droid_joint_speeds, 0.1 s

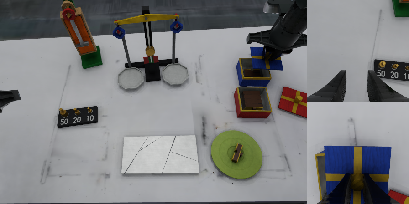R joints -1 116 -90 0 57 5, 449 -309 90, 19 -1 -98, -14 -99 -2, 13. L joints 17 59 -38 -10 35 8, 268 354 200, 60 12 -79, 20 -98 1, 25. Camera 17 -2 569, 52 5 -85, -2 -100 -7

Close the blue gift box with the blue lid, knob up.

[0.06, 0.01, 0.03, 0.00, -0.03, 0.03, 1.00, 0.00, 0.01, 0.00, 0.00, -0.01, 0.00, 0.74]
